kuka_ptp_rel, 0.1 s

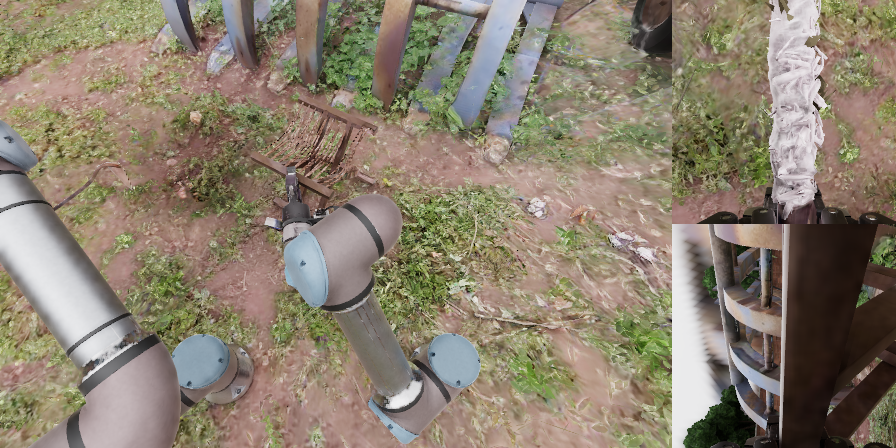R joints 129 -52 120 -253 -122 -95, 493 100 276, 99 12 8, 9 -4 -100, 24. L joints 131 -111 89 -75 -94 86, 184 594 483, 14 1 -99, 70 71 11, 23. Camera -145 -40 1075, 51 2 -86, 0 -100 -2

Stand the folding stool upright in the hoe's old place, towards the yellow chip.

R: PTP_REL {A1 0.04, A2 -0.02, A3 0.03, A4 -0.05, A5 -0.06, A6 -0.01}
R: GRIP(63.5)
L: GRIP(0.3)
